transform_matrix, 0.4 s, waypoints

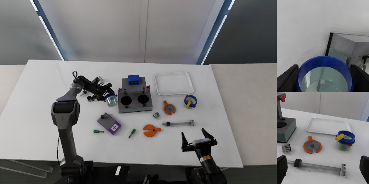R 180 -261 165, 94 19 -27, 22 -97 8, 100. L 444 207 62, 14 -58 -80, 30 -74 60, 70. Camera -107 9 960, 55 1 -84, 4 -100 1
right matrix: 0.246 0.217 0.945 0.180 0.131 -0.973 0.190 -0.261 0.960 0.077 -0.268 0.165; gripper: 0.100
left matrix: 0.943 0.300 0.143 0.444 0.325 -0.743 -0.585 0.207 -0.069 0.598 -0.798 0.062; gripper: 0.070

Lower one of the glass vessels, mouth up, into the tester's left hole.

right matrix: 0.215 0.203 0.955 0.185 0.077 -0.979 0.190 -0.260 0.974 0.032 -0.226 0.215; gripper: 0.091
left matrix: 0.941 0.303 0.147 0.425 0.330 -0.741 -0.585 0.204 -0.069 0.599 -0.798 0.086; gripper: 0.058
